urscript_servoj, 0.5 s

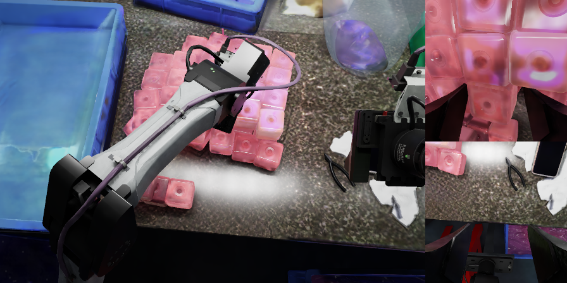R joints -8 77 88 -70 -6 -9, 280 -259 250, 51 2 -86, 5 -100 0, 72. L joints -33 125 110 -58 -28 -15, 423 39 103, 49 25 -84, -14 -92 -35, 71. Camera 111 -11 705, 38 2 -92, 6 -100 0
servoj([-0.1448, 1.3363, 1.5274, -1.2287, -0.1012, -0.1633]) # right
rq_move(43) # right
servoj([-0.5811, 2.1773, 1.9256, -1.0087, -0.4897, -0.2630]) # left
rq_move(46) # left

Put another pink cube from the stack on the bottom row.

rq_move(44) # right
servoj([-0.4924, 2.0249, 1.7085, -0.8157, -0.2015, -0.2773]) # left
rq_move(77) # left
